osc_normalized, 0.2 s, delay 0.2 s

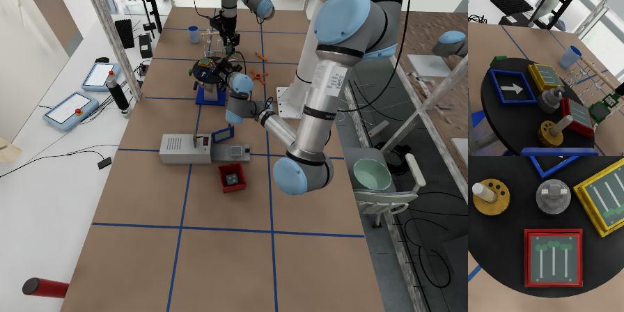R 430 -121 282, 0 1 -100, 68 -74 0, 67. L 432 132 289, 25 -82 -51, -62 -54 57, 56. Camera 377 1107 1048, 1 -55 -83, -100 -3 1

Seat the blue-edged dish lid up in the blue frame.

[0.000, 0.000, 0.000, 0.000, 0.000, 0.000, -0.54, -0.176, -0.108, 0.301, -0.279, -0.104, -0.147, 0.63]
